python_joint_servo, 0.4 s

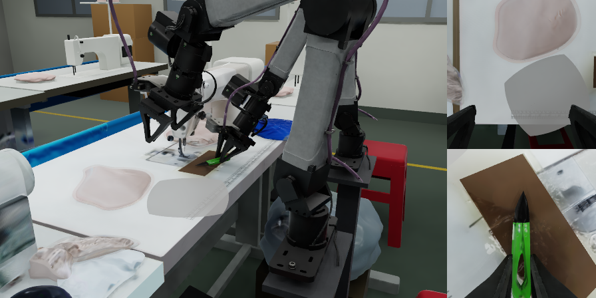R joints 7 97 34 5 -19 -47, 328 -130 17, 45 39 -80, 82 -54 19, 17. L joints -15 81 64 -49 -7 -14, 321 161 173, 42 1 -91, 1 -100 0, 89. Camera -122 822 407, 40 -86 -33, -91 -42 0
right.servo_j([0.128, 1.700, 0.590, 0.091, -0.339, -0.827])
right.gripper.move(0.017)
left.servo_j([-0.269, 1.408, 1.114, -0.857, -0.116, -0.252])
left.gripper.move(0.089)

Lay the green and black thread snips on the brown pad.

right.servo_j([0.124, 1.709, 0.589, 0.107, -0.325, -0.826])
right.gripper.move(0.034)
left.gripper.move(0.090)
